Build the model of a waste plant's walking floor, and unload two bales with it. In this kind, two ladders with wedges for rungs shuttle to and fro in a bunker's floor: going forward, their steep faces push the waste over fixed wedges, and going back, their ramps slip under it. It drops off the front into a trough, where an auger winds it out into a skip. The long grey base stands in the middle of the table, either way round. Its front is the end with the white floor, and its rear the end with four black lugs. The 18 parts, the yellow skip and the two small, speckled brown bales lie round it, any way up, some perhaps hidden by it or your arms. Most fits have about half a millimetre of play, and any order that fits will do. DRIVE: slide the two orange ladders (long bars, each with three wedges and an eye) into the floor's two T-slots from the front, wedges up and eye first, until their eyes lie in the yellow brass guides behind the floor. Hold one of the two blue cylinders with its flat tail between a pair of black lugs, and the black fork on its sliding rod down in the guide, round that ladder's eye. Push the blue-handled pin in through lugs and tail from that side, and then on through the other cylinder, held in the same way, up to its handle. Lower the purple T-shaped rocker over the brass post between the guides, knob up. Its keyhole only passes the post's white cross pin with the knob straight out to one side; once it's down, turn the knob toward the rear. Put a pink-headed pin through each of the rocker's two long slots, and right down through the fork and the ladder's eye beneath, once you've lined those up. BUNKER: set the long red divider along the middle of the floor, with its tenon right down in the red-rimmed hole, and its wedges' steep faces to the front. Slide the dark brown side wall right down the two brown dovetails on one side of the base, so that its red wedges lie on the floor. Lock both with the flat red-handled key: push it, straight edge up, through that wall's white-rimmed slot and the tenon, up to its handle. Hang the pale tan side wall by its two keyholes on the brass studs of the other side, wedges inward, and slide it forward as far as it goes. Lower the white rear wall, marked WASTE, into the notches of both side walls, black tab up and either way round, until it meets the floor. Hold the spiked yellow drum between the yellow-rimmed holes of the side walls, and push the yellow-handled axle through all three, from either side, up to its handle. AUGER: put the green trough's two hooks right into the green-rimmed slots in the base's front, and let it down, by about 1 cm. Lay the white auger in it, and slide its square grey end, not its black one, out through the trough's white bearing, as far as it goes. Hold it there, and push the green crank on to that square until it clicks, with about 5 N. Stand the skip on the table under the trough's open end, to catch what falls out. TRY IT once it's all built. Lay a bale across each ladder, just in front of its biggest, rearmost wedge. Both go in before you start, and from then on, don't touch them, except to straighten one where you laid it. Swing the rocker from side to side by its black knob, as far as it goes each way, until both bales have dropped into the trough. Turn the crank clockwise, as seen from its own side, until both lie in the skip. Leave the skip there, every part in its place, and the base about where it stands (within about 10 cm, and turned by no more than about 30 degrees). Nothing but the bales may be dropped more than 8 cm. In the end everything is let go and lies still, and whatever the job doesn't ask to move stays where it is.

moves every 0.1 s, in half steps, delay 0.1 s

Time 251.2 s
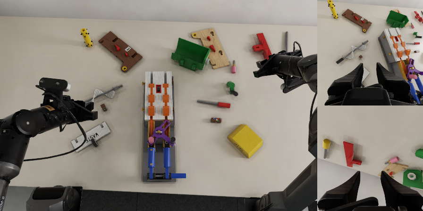C568 R593691373485578560409512461041 L445664322532578554594480473027

R557522521499524516500 L473470513523514523500
R549520519501520514500 L477472513521512521500
R541518516501518514500 L479472511519510519500
R529514512501514512500 L483474511517508515500
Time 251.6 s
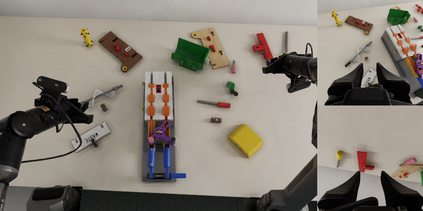C568 R602695376488578562404506474041 L442663323528577557593492464027

R519514515500510508500 L487476511515504509500
R511516515500506506500 L491476511512502505500
R507516516500504506500 L493478510510500503500
R507516516500504504500 L495478510510500501500
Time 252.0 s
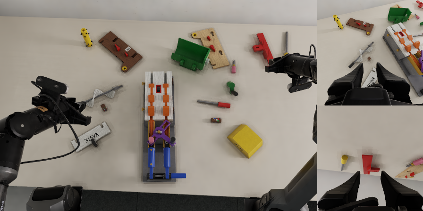C568 R606697377488577562402503478041 L441662323527577558592498461027

R507514516500506504500 L497478510510498501500
R507514518500506504500 L497482510508498502500
R507514516500504504500 L498486506
R503508512 L500494502
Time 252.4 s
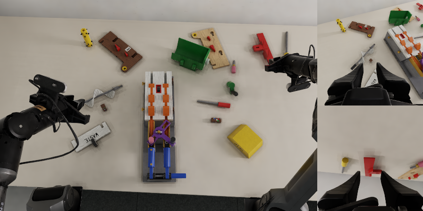C568 R607700379489577562402502480041 L440660324526575561592500461027

R500504508
R500502506
R500502506
R500502506
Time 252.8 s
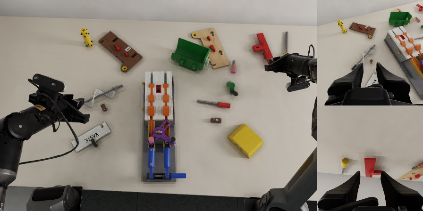C568 R607700380489577563402502480041 L440659324525574562592500462027

R500502504
hold
hold
hold
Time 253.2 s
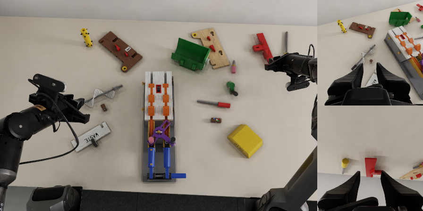C568 R607701380489577563402501481041 L440660324525574562592500462027

hold
R497512512
R495524522
R495522520
R489522519500500500500
R489518521
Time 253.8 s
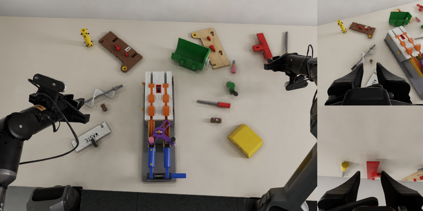C568 R608704382488577563402500482041 L440660324525574562592500462027

R489512517
R489512517
R491512515
R491512517
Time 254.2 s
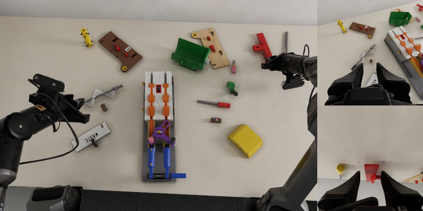C568 R607706385488577563402499482041 L440660324525574562592500462027

R491512515
R491512515
R491512517
R491508513
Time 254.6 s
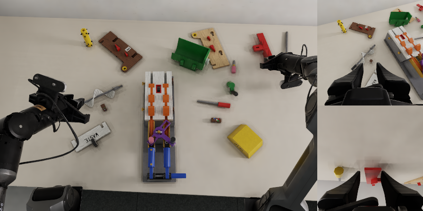C568 R607709387488577563402500482041 L440660324525574562592500462027

R492504508
R492502506
R492500504
R492500504
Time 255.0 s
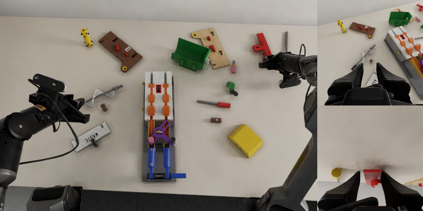C568 R607710388488577563402499482041 L440660324525574562592500462027

R492500504
R494500502
R496500502
hold
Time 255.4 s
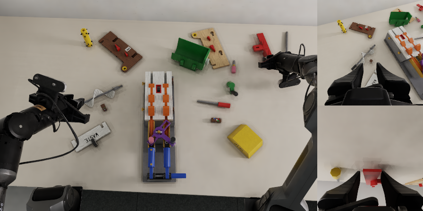C568 R606709388489577563402500482041 L440660324525574562592500462027

hold
R500500500500500500470
R500500500500500500470
R500500500500500500483
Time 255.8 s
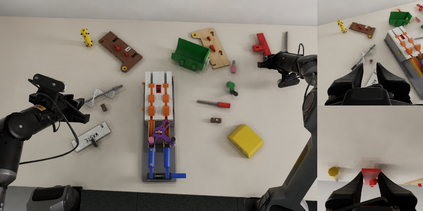C568 R606709388488577563402500482027 L440660324525574562592500462027

R502500498500500500487
R502500498500500500487
R500500500500500500487
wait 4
R500484498 L511494511495492486490
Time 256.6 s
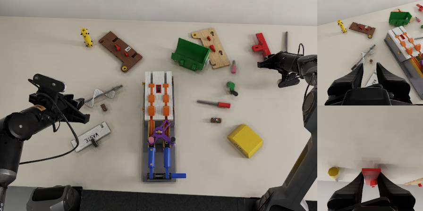C568 R606709388488577563402500482026 L440660324525574562592500462027

R498470498 L521488521489486475490
R496456500 L530484528484480463494
R494440502502496498490 L534484530482476459500
R475432513509486487490 L538488528478476457500
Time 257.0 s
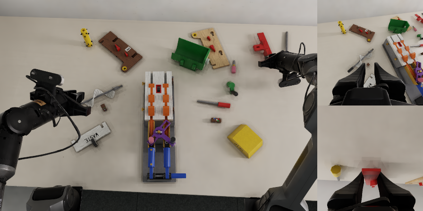C568 R606707388490577562401500483026 L442656327529572563595489469018

R457430522513476479490 L538488528476478457500
R441434527516468471490 L538488528474478457500
R433440530518464467490 L538492528474478457500
R435442529520466463490 L537488526474478457500
